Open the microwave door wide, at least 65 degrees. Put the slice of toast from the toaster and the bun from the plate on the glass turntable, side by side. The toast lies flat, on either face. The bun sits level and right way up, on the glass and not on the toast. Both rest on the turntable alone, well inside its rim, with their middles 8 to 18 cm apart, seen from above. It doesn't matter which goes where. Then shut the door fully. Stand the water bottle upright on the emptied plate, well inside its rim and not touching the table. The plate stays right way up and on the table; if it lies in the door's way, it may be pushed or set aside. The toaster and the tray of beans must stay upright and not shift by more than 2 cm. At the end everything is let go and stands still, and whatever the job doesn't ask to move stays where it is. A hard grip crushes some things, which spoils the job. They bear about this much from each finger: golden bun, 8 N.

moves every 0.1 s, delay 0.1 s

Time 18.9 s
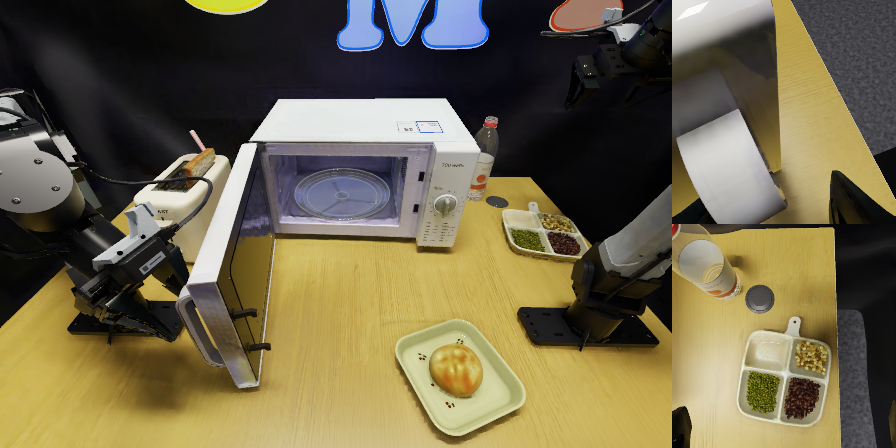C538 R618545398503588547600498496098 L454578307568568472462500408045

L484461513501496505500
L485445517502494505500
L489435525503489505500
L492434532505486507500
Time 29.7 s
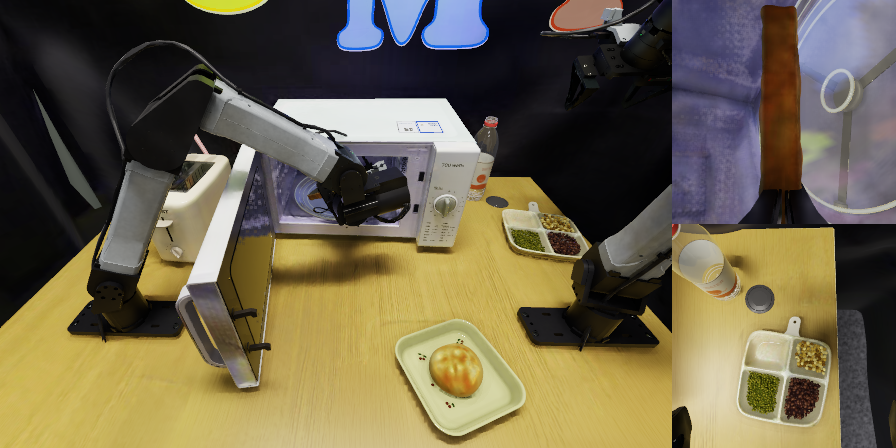C538 R618545398503588547600498496098 L496592406483536592545585475003

L486502523504497502497
L488499520504497501497
L493494512504498500497
L494495505504499500497
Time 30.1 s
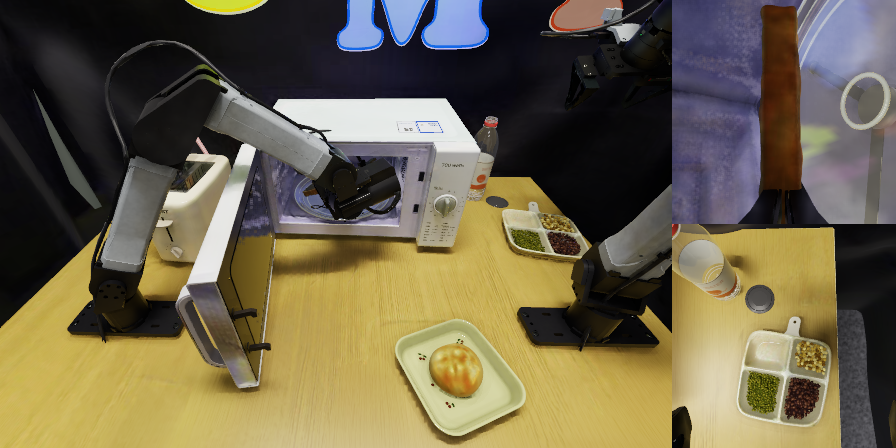C538 R618545398503588547600498496098 L493594414479535591546586477003

L495496499503500501497
L494496497503500501497
L494495497503500501497
L494495497
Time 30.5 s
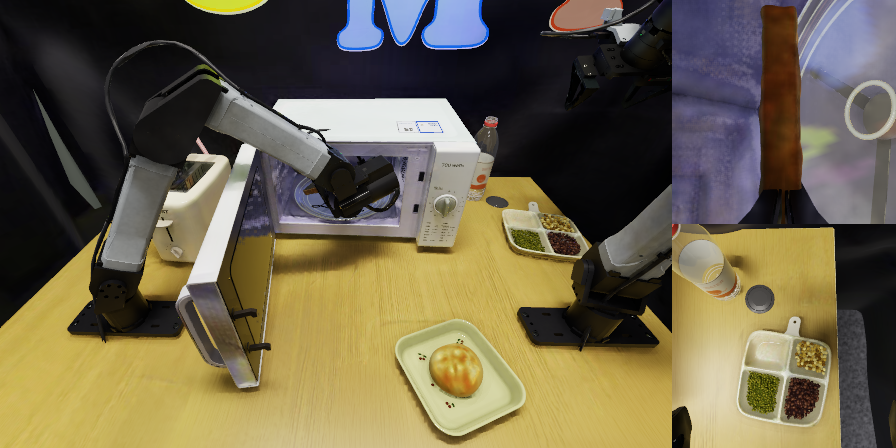C538 R618545398503588547600498496098 L493594415480535591546586477003

L495494498
L497495499
L498496500
L499498500
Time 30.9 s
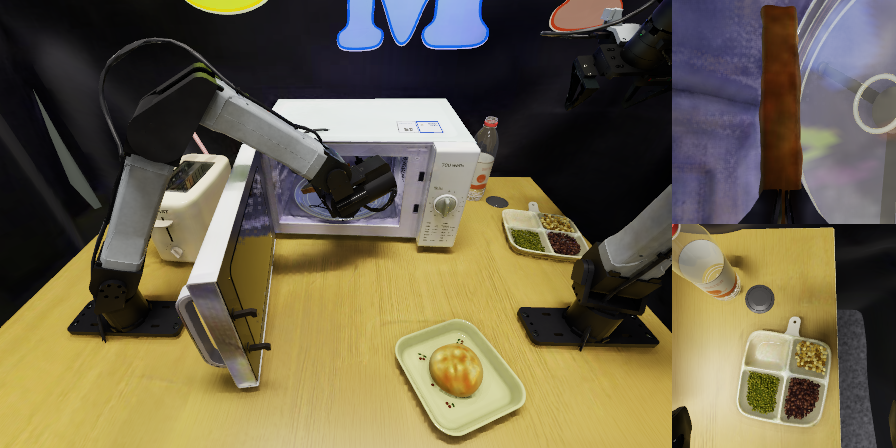C538 R618545398503588547600498496098 L492593415479533592546586479003

hold
hold
hold
hold
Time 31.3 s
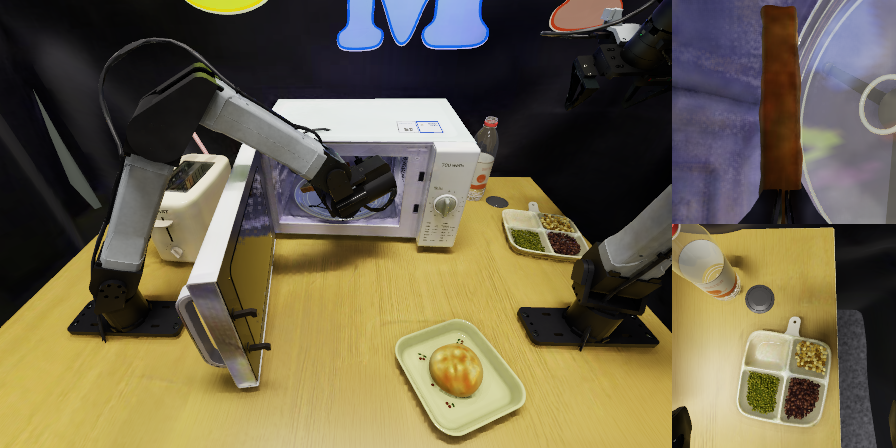C538 R618545398503588547600498496098 L492593415479532592545587480003

hold
R489500498501493498500 L500500500499500500533
R478500495502486496500 L500500500499500500533
R456500490504472492500 L500500500499500500523
R441499487506462488500
